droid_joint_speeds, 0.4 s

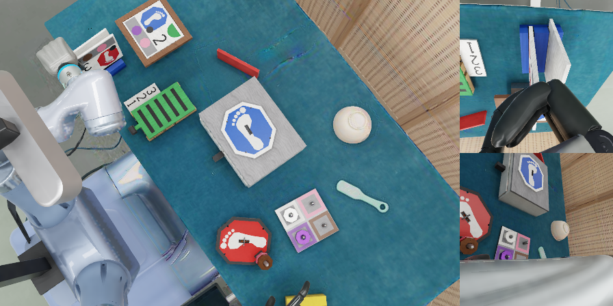R joints 1 -63 4 -100 -97 97 -8, 320 -360 285, 57 61 -55, 69 0 72, 106, tips -30 63 143, -38 154 146, -39 76 93, -50 75 74, -64 75 60. L joints -116 -92 48 -115 73 -40 175, 212 445 161, 41 12 -90, -10 99 9, 6, tips 8 98 112, 33 102 143, 30 71 85, 43 79 70, 57 75 56. Camera 304 -154 1217, 10 14 -99, 82 -58 0

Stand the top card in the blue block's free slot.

[0.00, 0.00, 0.00, 0.00, 0.00, 0.00, 0.00, 0.00, 0.000, 0.000, 0.000, 0.000, 0.000, 0.000, 0.000, 0.000, 0.000, 0.000, 0.000, 0.000, 0.000, 0.000, 0.000, 0.05, -0.09, -0.01, 0.07, 0.00, 0.01, -0.04, 1.00, 0.000, 0.000, 0.000, 0.000, 0.000, 0.000, 0.000, 0.000, 0.000, 0.000, 0.000, 0.000, 0.000, 0.000, 0.000]
